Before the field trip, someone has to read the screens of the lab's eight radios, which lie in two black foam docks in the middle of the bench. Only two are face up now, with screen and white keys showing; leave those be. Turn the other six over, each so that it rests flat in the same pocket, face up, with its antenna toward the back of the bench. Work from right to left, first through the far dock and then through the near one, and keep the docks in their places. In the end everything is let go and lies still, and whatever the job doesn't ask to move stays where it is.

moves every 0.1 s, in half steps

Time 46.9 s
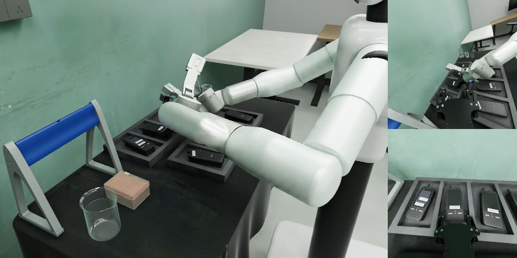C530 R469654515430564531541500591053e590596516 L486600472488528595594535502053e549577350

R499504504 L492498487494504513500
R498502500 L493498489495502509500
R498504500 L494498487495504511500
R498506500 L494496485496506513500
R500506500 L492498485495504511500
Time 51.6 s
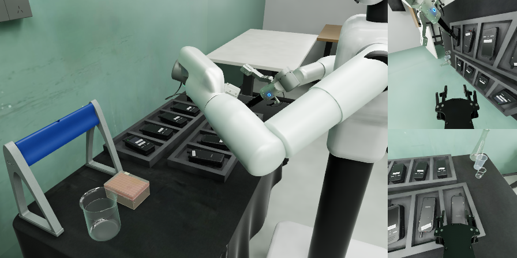C530 R550646546443570542559500581064e656597558 L501600499506550586470583453053e534580374

R515504506500504500500 L508494517499514520500
R509502505 L507494511500510512500
R509502505 L507494511501508508500
R511504505 L506498513501508510500
R511508505 L508498517501508508500
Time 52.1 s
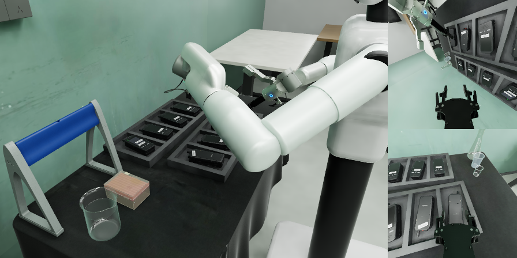C530 R553647547443570543561500580064e658596558 L503600502507552585457579456053e532580376

R508510503 L510496517501504504500
R506508501 L505496509
R504504501 L505496505
L504496503
L504496503
L502496502
L502496502
L502498502
L502498502
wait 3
R496510502
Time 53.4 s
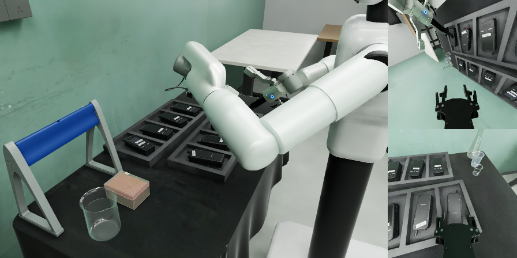C530 R554649547443570543560500580064e659596558 L503599504507552585455578456053e532580378

R495518505
R495526505
R494526503
R496526502
R496524501
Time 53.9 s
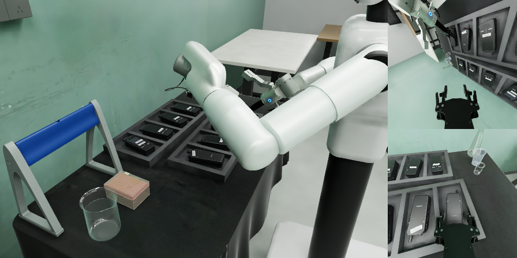C530 R552654549443570544561500580064e659597558 L503599504507552585455578456053e532580378

R496522501
R496518501
R500510498498500498477
R499504496498500498477
R500502498500500500484
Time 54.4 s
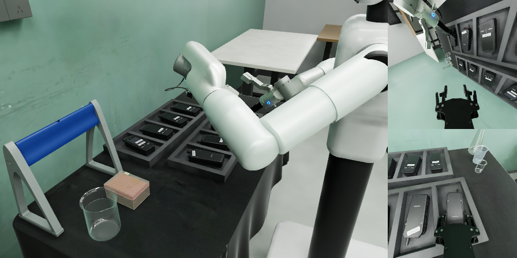C530 R552656549443570543561500580054e658597557 L503599504507552585455578456053e532580378

R500502498500500500488
R500476498500500500488 L501504506
R500450498500500500488 L502508512
R490426497499498504490 L500512514
R481420496499496506490 L498514514
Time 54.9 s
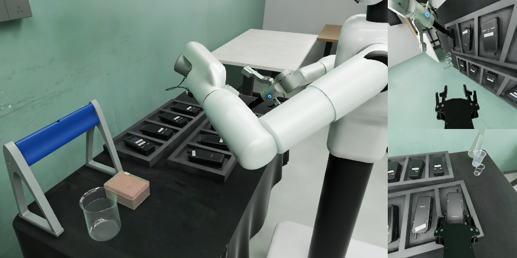C530 R551648548443571542560501580054e658596558 L504600506508551586455578457053e532581380

R484446500e498498502 L497510508
R473452493497496508490e492504497 L497510508
R464450485493494511490 L497512510
R470458486497496508490 L499510508
R464460485495494511490 L499512508
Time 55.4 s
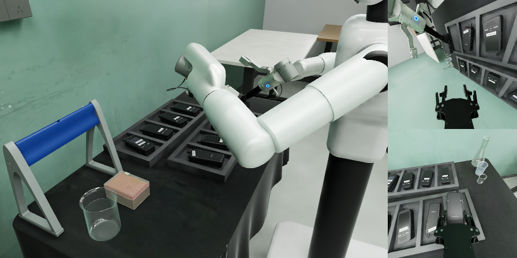C530 R545637546438569537556507582054e656596559 L505601509508551586455578457053e531582382

R453458476492490515490 L497514510
R440452475490488519490 L498516514
R438458474490488517490 L498514514
R438464474490490517490 L498514514
R436464472490490517490 L498514514
